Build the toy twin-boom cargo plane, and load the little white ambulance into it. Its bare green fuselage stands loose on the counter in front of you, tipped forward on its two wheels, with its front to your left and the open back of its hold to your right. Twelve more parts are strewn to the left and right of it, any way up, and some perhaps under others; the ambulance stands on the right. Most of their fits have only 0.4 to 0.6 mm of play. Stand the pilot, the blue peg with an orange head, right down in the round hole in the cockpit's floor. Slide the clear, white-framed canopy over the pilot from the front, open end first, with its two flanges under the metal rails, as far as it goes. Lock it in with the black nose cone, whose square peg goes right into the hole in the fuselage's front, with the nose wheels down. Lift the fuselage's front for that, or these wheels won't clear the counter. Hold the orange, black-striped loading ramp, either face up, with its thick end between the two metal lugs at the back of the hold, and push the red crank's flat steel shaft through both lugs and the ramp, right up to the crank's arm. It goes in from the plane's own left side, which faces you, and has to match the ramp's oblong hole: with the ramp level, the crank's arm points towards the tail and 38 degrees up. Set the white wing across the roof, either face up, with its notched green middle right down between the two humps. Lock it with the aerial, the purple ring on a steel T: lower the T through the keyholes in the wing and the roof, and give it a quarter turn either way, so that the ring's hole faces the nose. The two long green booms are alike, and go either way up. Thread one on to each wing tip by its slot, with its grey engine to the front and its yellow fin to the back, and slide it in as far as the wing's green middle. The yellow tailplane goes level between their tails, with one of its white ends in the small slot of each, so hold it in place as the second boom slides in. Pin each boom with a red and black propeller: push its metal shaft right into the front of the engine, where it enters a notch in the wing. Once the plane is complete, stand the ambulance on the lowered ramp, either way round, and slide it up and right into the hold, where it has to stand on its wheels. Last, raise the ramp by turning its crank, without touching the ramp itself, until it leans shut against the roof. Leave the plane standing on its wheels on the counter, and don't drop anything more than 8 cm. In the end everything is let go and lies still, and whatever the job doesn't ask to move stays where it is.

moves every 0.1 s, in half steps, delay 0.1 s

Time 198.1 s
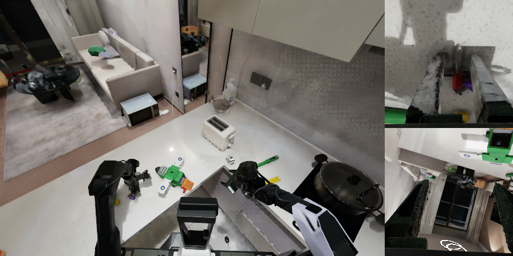C546 R538684349458567561431520430065 L416743357501600501544501410022

L498504504500500500485
L496498504
L498498502
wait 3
L498498502
hold
L496492502
L496486504
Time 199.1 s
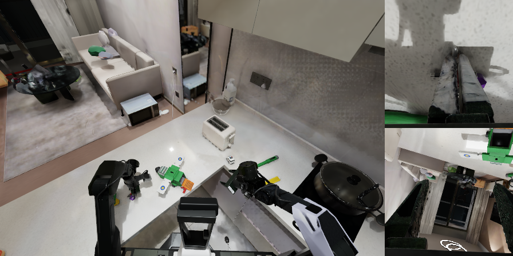C546 R538684349458567561431520430065 L416743356502600501544500410004

L489476517500510502497
L482468527500520502497
L467476548500534500497
L455488559498544500497
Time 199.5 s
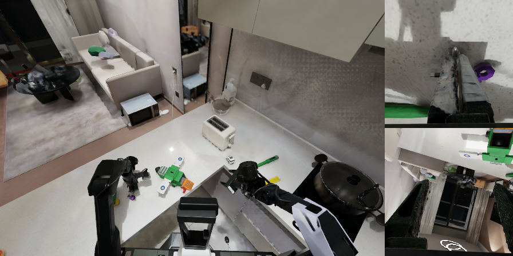C546 R538684349458567561431520430065 L414739360501600499533499406004

L459506553496534500497
L470512540498522502497
L485518519498512500497
L494518506
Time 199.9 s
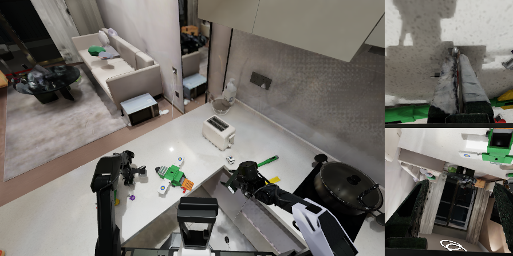C546 R538684349458567561431520430065 L407740368500600497511497401004

L498512500
L500506502
hold
hold
